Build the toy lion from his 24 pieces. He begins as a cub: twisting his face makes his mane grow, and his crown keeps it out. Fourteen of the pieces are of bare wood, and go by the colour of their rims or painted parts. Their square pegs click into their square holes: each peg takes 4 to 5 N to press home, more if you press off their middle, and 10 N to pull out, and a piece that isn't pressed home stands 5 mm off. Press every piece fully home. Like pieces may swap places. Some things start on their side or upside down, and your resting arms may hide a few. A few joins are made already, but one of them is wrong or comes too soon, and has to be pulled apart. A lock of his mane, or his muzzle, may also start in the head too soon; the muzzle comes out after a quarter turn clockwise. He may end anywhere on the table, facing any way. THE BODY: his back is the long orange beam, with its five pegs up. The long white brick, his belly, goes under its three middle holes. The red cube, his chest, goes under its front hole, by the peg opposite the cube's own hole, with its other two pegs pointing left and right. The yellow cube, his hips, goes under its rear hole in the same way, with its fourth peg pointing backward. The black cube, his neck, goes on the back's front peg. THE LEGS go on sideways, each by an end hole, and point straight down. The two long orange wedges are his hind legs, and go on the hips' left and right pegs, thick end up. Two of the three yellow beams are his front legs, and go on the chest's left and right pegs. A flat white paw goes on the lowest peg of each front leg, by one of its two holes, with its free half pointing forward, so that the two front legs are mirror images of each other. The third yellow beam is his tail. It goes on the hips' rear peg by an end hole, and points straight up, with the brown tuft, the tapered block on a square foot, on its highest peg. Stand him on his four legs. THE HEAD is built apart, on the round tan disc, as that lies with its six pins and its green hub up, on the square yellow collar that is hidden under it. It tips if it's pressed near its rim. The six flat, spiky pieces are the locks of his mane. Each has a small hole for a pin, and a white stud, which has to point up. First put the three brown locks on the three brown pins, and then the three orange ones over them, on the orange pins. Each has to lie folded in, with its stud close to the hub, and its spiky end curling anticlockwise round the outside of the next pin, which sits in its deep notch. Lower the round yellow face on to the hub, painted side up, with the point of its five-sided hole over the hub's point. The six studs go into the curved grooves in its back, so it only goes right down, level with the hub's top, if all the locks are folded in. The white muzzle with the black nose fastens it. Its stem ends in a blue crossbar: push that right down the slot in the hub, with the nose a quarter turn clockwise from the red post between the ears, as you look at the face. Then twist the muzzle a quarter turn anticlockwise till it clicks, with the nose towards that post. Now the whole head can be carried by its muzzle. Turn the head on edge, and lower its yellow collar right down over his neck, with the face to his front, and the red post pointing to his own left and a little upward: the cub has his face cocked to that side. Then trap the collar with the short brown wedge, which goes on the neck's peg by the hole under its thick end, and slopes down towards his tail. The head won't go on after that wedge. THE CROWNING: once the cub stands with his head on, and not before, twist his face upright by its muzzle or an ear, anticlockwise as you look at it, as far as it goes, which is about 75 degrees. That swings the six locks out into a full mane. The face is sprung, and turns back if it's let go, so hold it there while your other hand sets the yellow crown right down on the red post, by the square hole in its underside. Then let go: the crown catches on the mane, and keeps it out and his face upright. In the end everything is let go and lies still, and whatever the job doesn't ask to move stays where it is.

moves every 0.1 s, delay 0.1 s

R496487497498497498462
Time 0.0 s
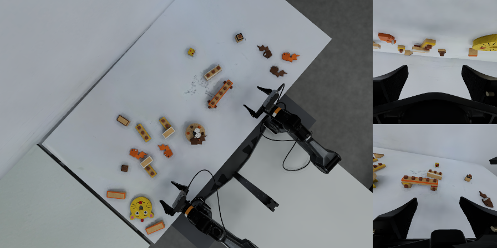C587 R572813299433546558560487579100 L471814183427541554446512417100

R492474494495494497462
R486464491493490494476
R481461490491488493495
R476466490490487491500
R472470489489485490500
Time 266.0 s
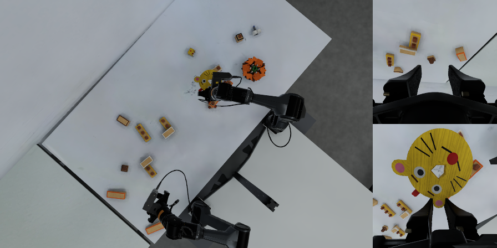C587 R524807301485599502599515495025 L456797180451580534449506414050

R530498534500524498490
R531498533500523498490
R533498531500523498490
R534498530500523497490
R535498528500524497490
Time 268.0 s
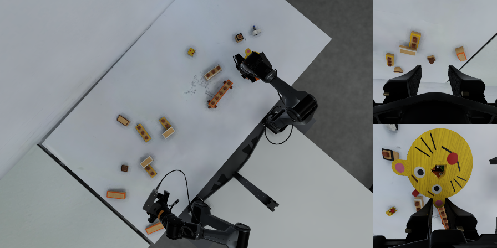C587 R564811331498600504554504416025 L456797180451580534449506414050

R508505495497505498490
R506503496498504498490
R504501497498503498490
R503500498
R503499498
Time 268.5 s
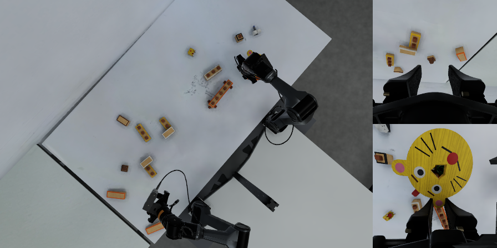C587 R566813330500600502551502414025 L456797180451580534449506414050

R503499498
R503499498
R503499498
R503499498
R502499499
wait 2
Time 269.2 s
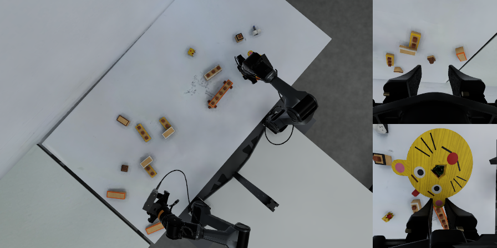C587 R566813329500600501550500414025 L456797180451580534449506414050

hold
R501501501500501500490
R501503501499502501490
R500505501499503501490
R499506500498503502490
R499507500498503502490
R498508501499504503490
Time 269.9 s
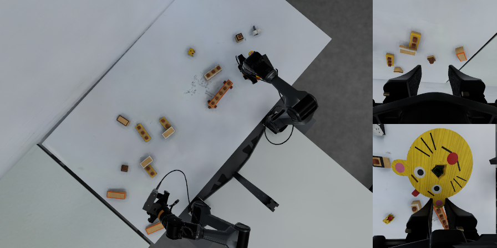C587 R567813329500600499547499412025 L456797180451580534449506414050

R498507501500502502490
R497506501
R497504502
R497504502
R498504501
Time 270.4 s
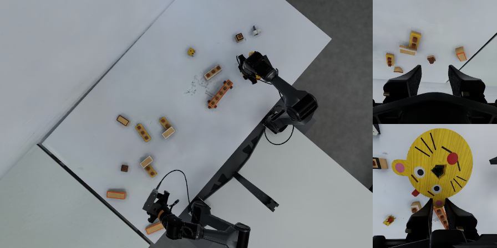C587 R567815329499600498545499411025 L456797180451580534449506414050

R498503501
R498503501
R498502502
R497502501
R497502501
R497502501
R497502501
R497502501
R498502501
R499502500
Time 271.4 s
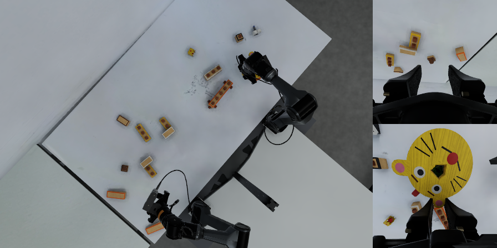C587 R567815330498600499545500411025 L456797180451580534449506414050

hold
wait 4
R500501500
R500502500
R500503500
R500503500
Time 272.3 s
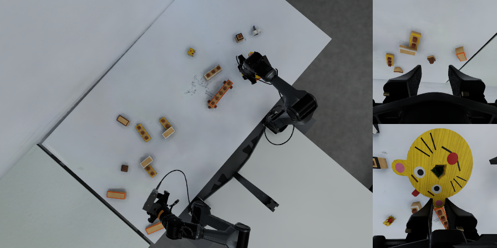C587 R567816330498600499545500411025 L456797180451580534449506414050

R500503500
R500503500
R500502500
R500502500
R500502500
